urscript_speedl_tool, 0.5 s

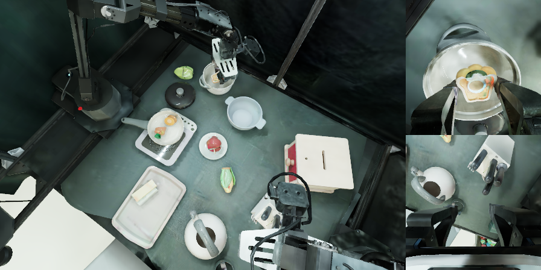R 134 503 -62, 1 100 0, 99 -1 -15, 47. L 62 673 472, 3 100 0, 26 -1 -97, 40. Camera 730, 0 94 35, 100 0 0

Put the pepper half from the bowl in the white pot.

speedl(in_tool([0.000, 0.000, 0.000, 0.00, 0.00, 0.00]), a=5) # right
rq_move(69) # right
speedl(in_tool([0.000, 0.000, 0.004, 0.00, 0.00, -0.01]), a=5) # left
rq_move(29) # left
